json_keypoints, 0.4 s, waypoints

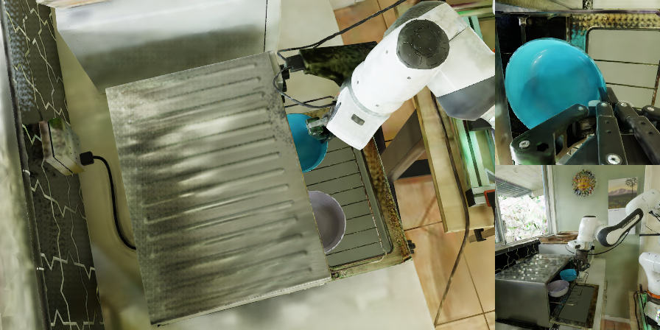R 456 145 183, 25 1 -97, -96 -11 -25, 3. Camera 636 445 1153, -3 -26 -96, -99 12 0
{"arm": {"points": [426.2, 143.7, 299.4, 467.0, 146.1, 186.0, 444.7, 143.7, 180.3]}}

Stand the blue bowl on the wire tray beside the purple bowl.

{"arm": {"points": [429.6, 146.0, 298.4, 468.7, 150.1, 184.6, 449.4, 147.7, 179.6]}}
